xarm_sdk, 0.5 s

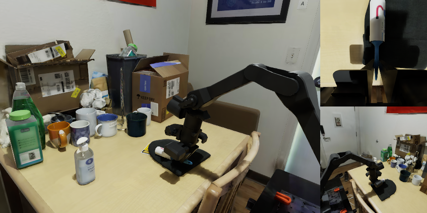R 448 -42 48, 17 0 -99, 0 -100 0, 7. Camera 113 486 454, 62 -72 -32, -75 -66 4
arm.set_servo_cartesian([448.1, -42.4, 47.6, -179.8, -9.8, 0.2])
arm.set_gripper_position(73)

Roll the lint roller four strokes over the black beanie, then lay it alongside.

arm.set_servo_cartesian([447.0, -38.6, 46.4, -179.8, -9.3, 0.3])
arm.set_gripper_position(10)
